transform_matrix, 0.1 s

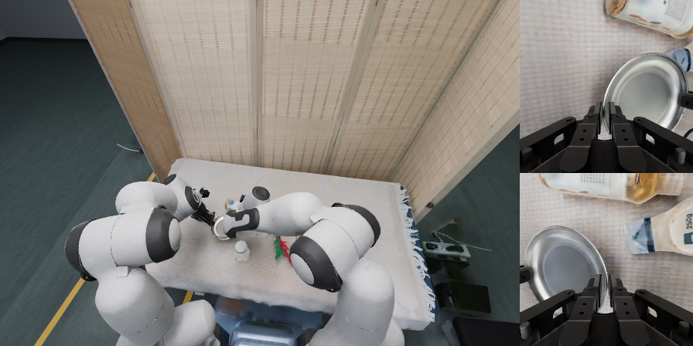R 446 128 87, 5 34 -94, -14 -93 -34, 9. L 465 266 86, -5 -34 -94, -13 -93 34, 9. Camera -59 -11 1091, 64 4 -76, 5 -100 -1
right matrix: 0.989 -0.138 0.050 0.446 -0.147 -0.930 0.336 0.128 0.000 -0.340 -0.940 0.087; gripper: 0.009
left matrix: 0.991 -0.128 -0.046 0.465 -0.136 -0.932 -0.337 0.266 0.000 0.341 -0.940 0.086; gripper: 0.009

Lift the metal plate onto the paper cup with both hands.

right matrix: 0.989 -0.139 0.049 0.446 -0.148 -0.930 0.335 0.127 -0.001 -0.339 -0.941 0.109; gripper: 0.000
left matrix: 0.991 -0.127 -0.046 0.464 -0.135 -0.932 -0.338 0.266 0.000 0.341 -0.940 0.109; gripper: 0.000
